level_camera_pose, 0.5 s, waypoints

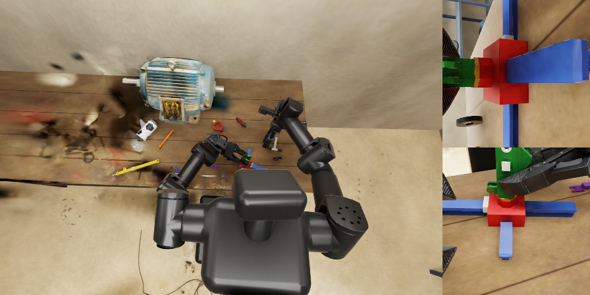R 256 1063 338, -33 76 -55, 24 64 73, 50. L 147 1093 247, 80 50 -34, 39 0 92, 30. Camera 1179, 0 96 29, 100 0 0
R564766335467576445524564573050 L537773312580550466539500592030

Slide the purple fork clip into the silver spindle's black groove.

R564766335467577445524563573050 L537773312580550467539499592056
